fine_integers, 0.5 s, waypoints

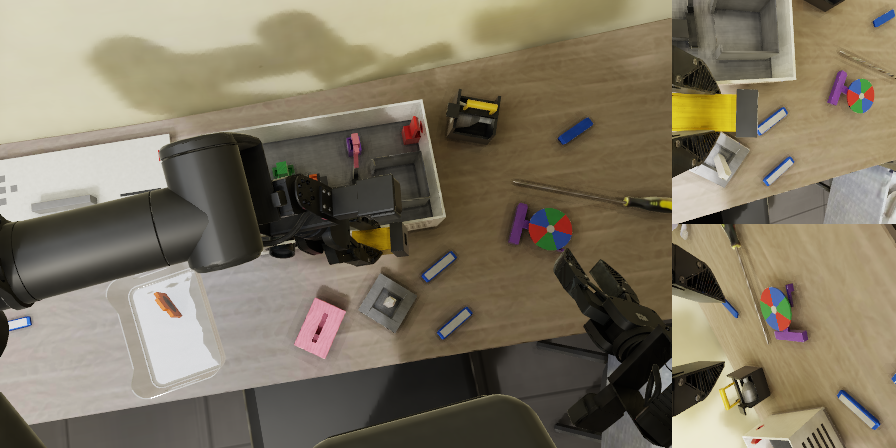R 231 -319 165, 70 -3 -72, 38 87 33, 56. L 310 -35 150, -15 -50 -85, -99 12 10, 33. Camera 202 34 990, 16 -3 -99, -16 -99 0
23113,-31861,16482,6262,22972,2103,5604,30968,-3497,14977,17866,-19538,3808,3281

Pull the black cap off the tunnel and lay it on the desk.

21886,-26013,17849,6518,22976,5989,5622,25892,-4166,15538,16398,-18797,4452,0
